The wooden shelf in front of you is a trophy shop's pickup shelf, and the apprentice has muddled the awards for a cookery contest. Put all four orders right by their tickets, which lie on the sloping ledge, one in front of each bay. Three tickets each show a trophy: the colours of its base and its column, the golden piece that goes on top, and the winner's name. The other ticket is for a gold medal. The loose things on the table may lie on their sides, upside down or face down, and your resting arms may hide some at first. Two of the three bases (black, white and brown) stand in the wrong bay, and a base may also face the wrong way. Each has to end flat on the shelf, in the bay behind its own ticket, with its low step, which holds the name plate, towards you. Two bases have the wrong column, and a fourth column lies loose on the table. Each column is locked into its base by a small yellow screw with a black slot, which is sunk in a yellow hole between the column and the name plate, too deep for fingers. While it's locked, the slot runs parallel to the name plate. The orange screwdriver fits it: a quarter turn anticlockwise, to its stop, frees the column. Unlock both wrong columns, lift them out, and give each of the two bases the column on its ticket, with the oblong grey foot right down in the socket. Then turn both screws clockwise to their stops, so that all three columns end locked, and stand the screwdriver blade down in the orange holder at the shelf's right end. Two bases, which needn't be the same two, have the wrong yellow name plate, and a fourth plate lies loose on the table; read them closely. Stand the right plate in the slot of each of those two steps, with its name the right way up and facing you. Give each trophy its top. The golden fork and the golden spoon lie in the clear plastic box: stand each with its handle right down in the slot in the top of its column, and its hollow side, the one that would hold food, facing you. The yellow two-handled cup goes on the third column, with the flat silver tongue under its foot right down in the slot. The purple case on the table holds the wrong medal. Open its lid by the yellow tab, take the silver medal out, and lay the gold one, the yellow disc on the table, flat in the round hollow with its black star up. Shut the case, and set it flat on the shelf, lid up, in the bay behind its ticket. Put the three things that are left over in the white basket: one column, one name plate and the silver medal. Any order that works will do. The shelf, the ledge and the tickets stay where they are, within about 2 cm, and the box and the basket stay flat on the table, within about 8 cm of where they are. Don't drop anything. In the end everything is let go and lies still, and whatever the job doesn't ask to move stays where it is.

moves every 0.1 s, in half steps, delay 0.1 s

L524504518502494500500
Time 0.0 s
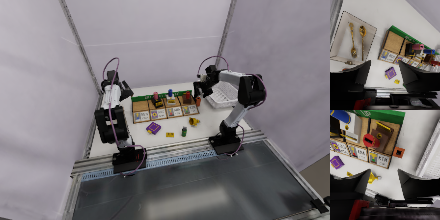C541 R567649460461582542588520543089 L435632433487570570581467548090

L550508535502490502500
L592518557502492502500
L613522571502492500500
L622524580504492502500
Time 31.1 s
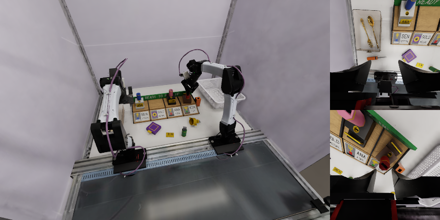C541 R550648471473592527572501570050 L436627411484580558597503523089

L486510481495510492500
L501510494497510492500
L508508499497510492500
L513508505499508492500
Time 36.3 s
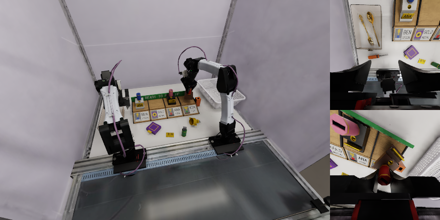C541 R548646474482595526585501553032 L433628407490582557598499519089

R489456511494602497490
R486462519502608500490
R486470525510610501490
R492488517512610499490
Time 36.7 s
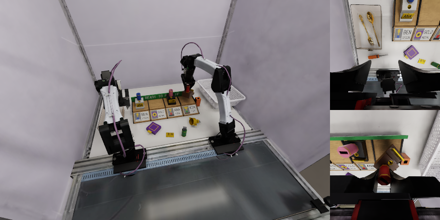C541 R545643477497596528600502504032 L433628407490582557598499519089

R495500515514608497490
R495504515516596496490
R494504519518584498490
R492506523518562498490
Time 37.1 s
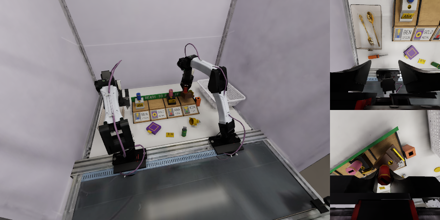C541 R543647478512595528592500461032 L433628407490582557598499519089

R492506525518544500490
R500510518514526497490
R503516510510516495490
R507512505508508495490
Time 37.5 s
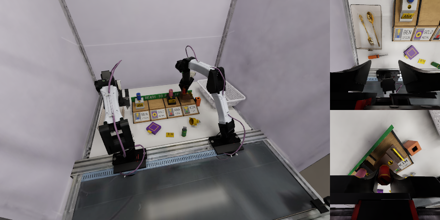C541 R542650479516595528584502446032 L433628407490582557598499519089

R505500506508504495490
R503486510510502497490
R501478512510502499490
R501478510510502497490
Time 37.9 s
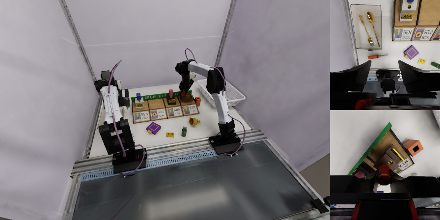C541 R543654479518595527583500445032 L433628407490582557598499519089

R503478508510502497490
R503478508508502497490
R501478506508500499490
R501480506
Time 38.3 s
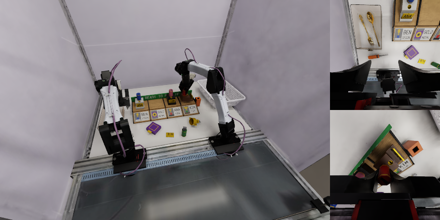C541 R543653479519594528583500444032 L433628407490582557598499519089

R500482504
R498482502
R498484502
R498486500
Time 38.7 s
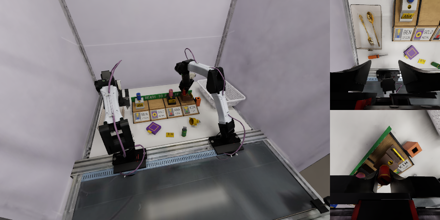C541 R543652480520593530583500444032 L433628407490582557598499519089

R500488500
R500492498
hold
hold
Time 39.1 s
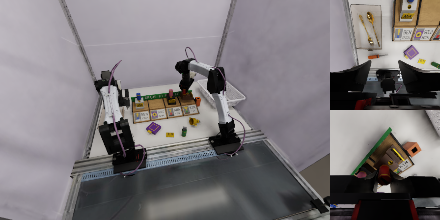C541 R543651480519593531583502444032 L433628407490582557598499519089

hold
R500504498
R500504498
R500504498
hold
R500504500
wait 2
R498516502500502498490
R497528506
R497536506
R497546506
R502552502
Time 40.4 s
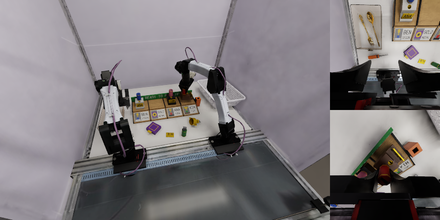C541 R543651480518593532583503444032 L433628407490582557598499519089

R504550500496502496490
R502538500
R500524504
R500522504
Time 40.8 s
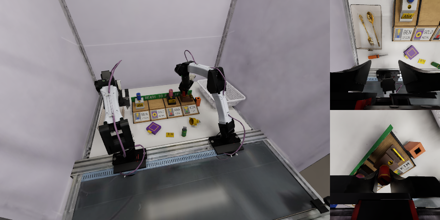C541 R543655480519593531583501444032 L433628407490582557598499519089

R502522502
R502522500
R504522500
R504522500
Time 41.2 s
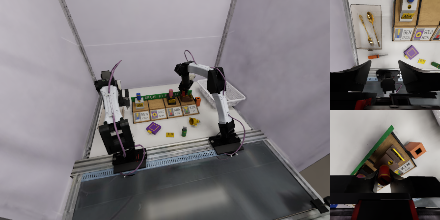C541 R543656480519593531583502444032 L433628407490582557598499519089

R504518500
R502514500
R502512500
R502510500
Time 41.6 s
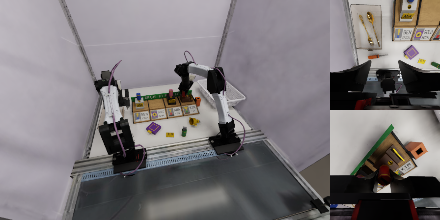C541 R543657480519593531583502444032 L433628407490582557598499519089

R502510500
R502510500
R502510500
R502506500
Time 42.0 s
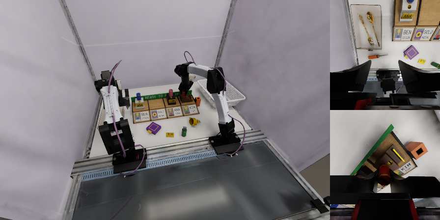C541 R543657480519593531583501444032 L433628407490582557598499519089

R502504498
R502502498
R502504498
R502502498
R502502498
R502502498
R502502498
R502502500
R502502500
R502502498
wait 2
R502502498500500498540
R502502500500500498540
R502502500500500498540
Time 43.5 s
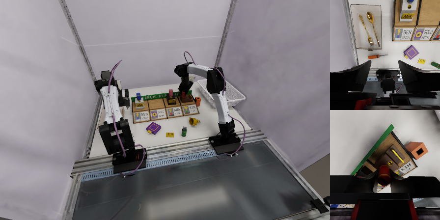C541 R543658481521593531582501443067 L433628407490582557598499519089

R500502496498500500523
R498500496498500502518
R498498496498500502512
R496498496
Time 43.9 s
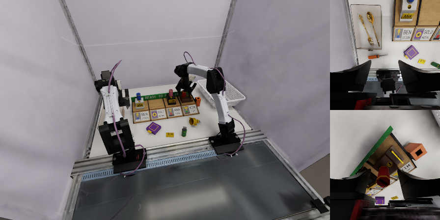C541 R543658481521593531582500443088 L433628407490582557598499519089

R496498496
R496498496
R496498498
R496498498
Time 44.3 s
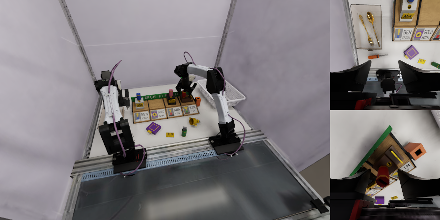C541 R544658480522593530582499443089 L433628407490582557598499519089

R492474485498500502500
R489448471496498500500
R480434478498480502500
R467426491503460506500
R480450502500434504500
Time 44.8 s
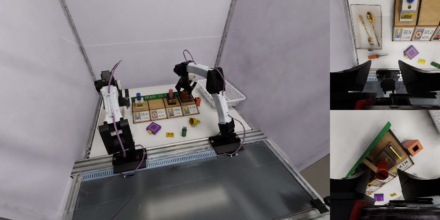C541 R541653478520593530585499447089 L433628407490582557598499519089

R495468507498412500500
R505478510500396498500
R509480511502386500500
R512478517504382502500
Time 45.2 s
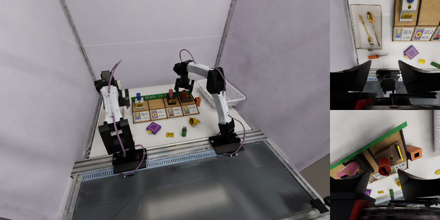C541 R541654476512595529598494480089 L433628407490582557598499519089

R508474523504378504500
R504478524505376506500
R502482520505376506500
R504484516505374506500
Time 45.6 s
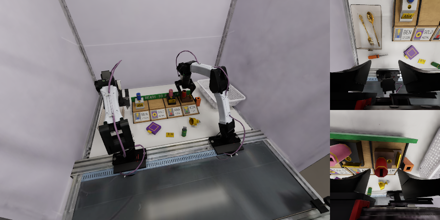C541 R545656476496597525592494538089 L433628407490582557598499519089

R504482516505374506500
R504478516505374508500
R505482514503376506500
R505484512501380506500
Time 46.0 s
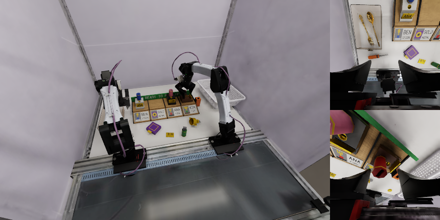C541 R547657477486598517564496576089 L433628407490582557598499519089

R505488512501382506500
R501492514501394506500
R501500512498404504500
R499500512498424504500
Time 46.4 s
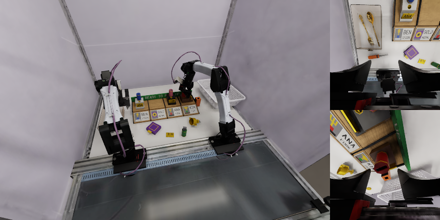C541 R549656478480598507520497598089 L433628407490582557598499519089

R495498513499440506500
R495494509499454508500
R495492509499464508500
R495492507499472508500
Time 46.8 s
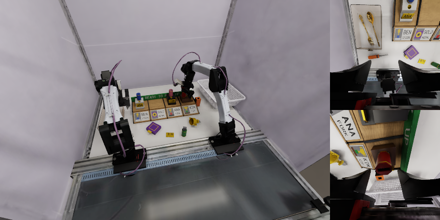C541 R550658479481598499493499600089 L433628407490582557598499519089

R493492509499478508500
R493492507499484508500
R493492507501490508500
R493492507501492510500
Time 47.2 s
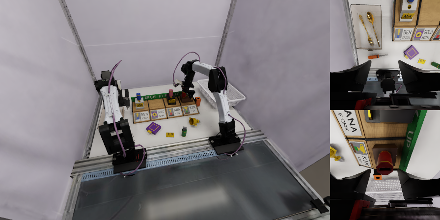C541 R550658479481598497484500599089 L433628407490582557598499519089

R493492507501494510500
R493492507501496510500
R492492505501496508500
R492492505501498506500
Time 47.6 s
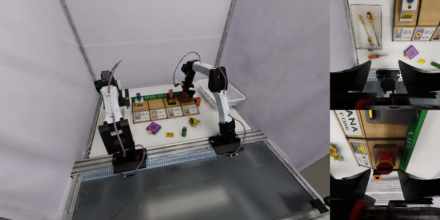C541 R550658480479598496482500598089 L433628407490582557598499519089

R494492503
R496496500
hold
hold
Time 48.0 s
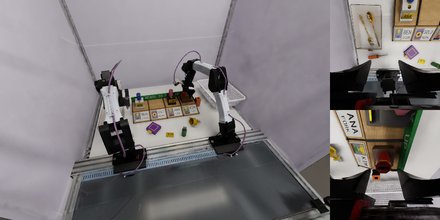C541 R549656480477597497481499598089 L433628407490582557598499519089

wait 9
R488518505502500502500
R477536508504500504500
R475552507
R476564498500500502500
R477560492
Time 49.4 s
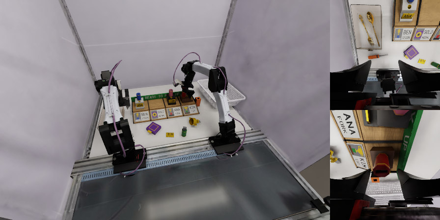C541 R548660481476597497481498598089 L433628407490582557598499519089

R479552492498498500500
R483536494
R485524495
R489518495
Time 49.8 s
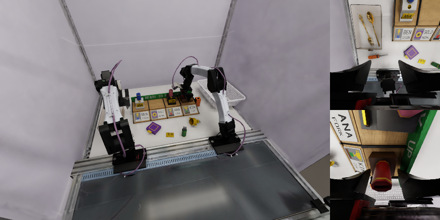C541 R546665480477597496481499598089 L433628407490582557598499519089

R491516493
R491516491
R491516491
R493512491
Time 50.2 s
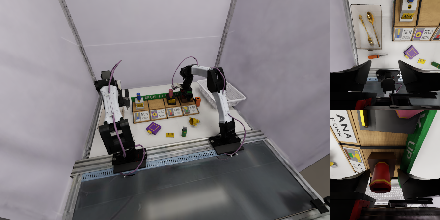C541 R546666480476597496481499598089 L433628407490582557598499519089

R494506497
hold
hold
hold
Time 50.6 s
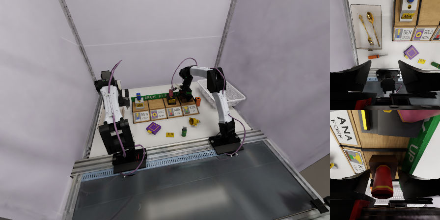C541 R545667480477597496480499598089 L433628407490582557598499519089

hold
hold
R502500498500500502460
R502500498500500502460
R502500500500500500460
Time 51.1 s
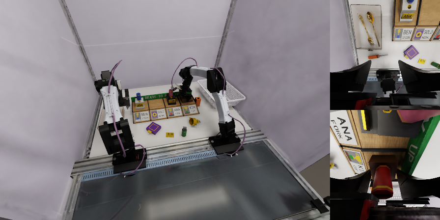C541 R545668480476597496481500598072 L433628407490582557598499519089

R500498502500500500460
R502498502500500500460
R500498502500500500460
hold
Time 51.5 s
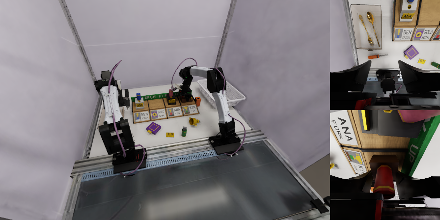C541 R545668479476597495481500598066 L433628407490582557598499519089

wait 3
R506476495
R509454487496500498490
R507436491498504498490
R504416500500506500490
R501422510504526502490
R502436516506544503490
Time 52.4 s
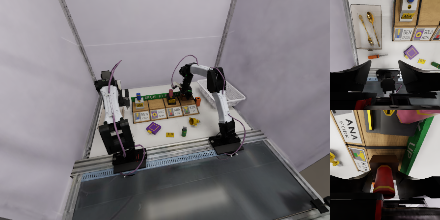C541 R545662479477597495482501598066 L433628407490582557598499519089

R505460510502570502490
R507472509500588500490
R505472514504600502490
R502472518508608501490
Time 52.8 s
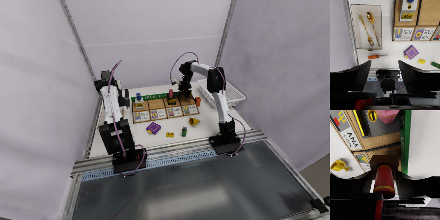C541 R545659479476597499510504599066 L433628407490582557598499519089

R504472518510612501490
R506468518510614501490
R508460519514616501490
R506454522516616500490
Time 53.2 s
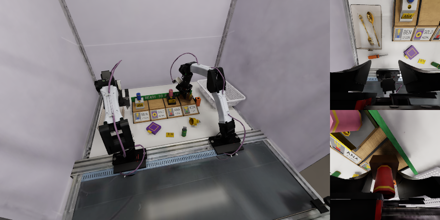C541 R545661479481598506556505583066 L433628407490582557598499519089

R506452520516616500490
R506450520518616500490
R504450520518608502490
R502450522520602502490
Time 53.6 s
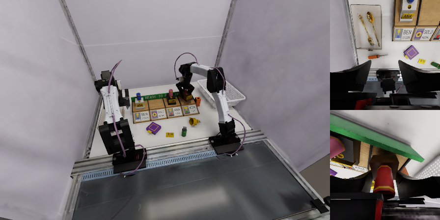C541 R546662480491599514592503539066 L433628407490582557598499519089

R497458526522580502490
R495466531524562502490
R498480524522540500490
R500494518518524498490
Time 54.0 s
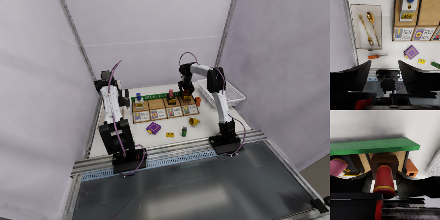C541 R545662481497598518600502508066 L433628407490582557598499519089

R501492512516514498490
R501480514516508498490
R500468518518506498490
R500464520518504498490
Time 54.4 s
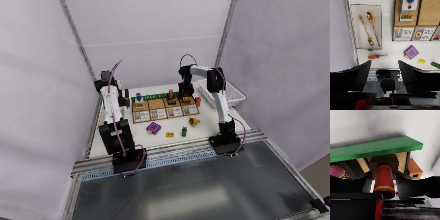C541 R545665481498599517600502503066 L433628407490582557598499519089

R500464518518504498490
R500464518518502498490
R500464516516502498490
R499466512514502501490
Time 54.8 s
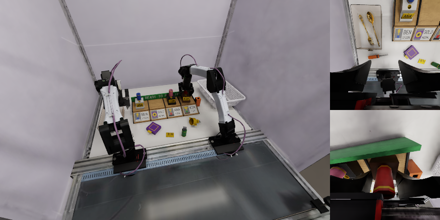C541 R545665481499598519600500502066 L433628407490582557598499519089

R501468508510500501490
R501478506508500501490
R500492502
R500506500
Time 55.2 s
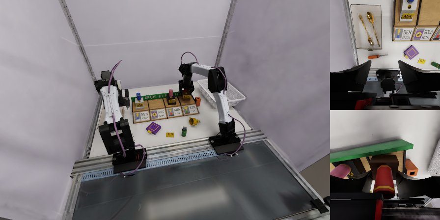C541 R545660483499597525600501501066 L433628407490582557598499519089

R500510498
R500510498
R500510498
R500510498
R500510498
R500510498
R500510498
R500510498
R500510498
R500508498
R500508498
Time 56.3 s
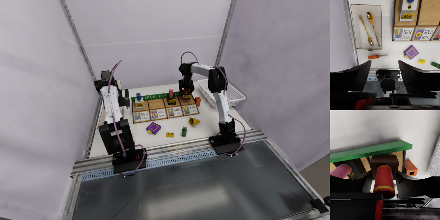C541 R545660483499597526600501501066 L433628407490582557598499519089

R500506498
R500506498
R500506500
R498504500
R494520503
R492538505500500502490
R494546503
R498548498498502500490
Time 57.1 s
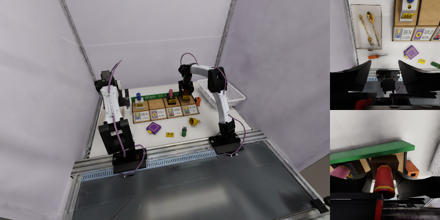C541 R545665483500597525600500502066 L433628407490582557598499519089

R496528502
R495512507
R495504507
R495504507
